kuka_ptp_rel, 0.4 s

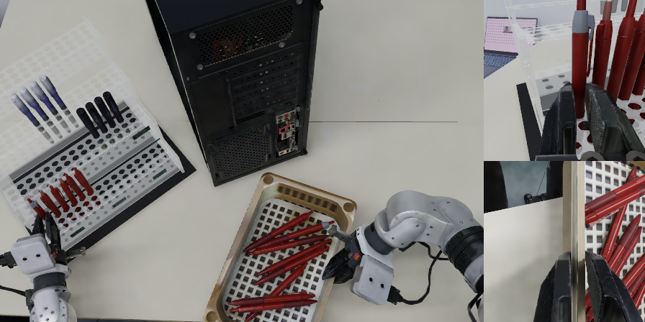R joints -69 -59 76 20 15 -63 63, 213 -76 76, -33 56 -76, 29 83 49, 9. L joints 6 37 24 12 -36 -8 -9, 295 412 90, 95 32 -5, 32 -95 -5, 9. Camera 20 3 868, 45 8 -89, 5 -100 -7

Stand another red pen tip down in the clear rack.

R: GRIP(0.0)
L: PTP_REL {A1 0.15, A2 0.05, A3 0.03, A4 -0.14, A5 -0.02, A6 0.10, A7 0.01}
L: GRIP(24.1)
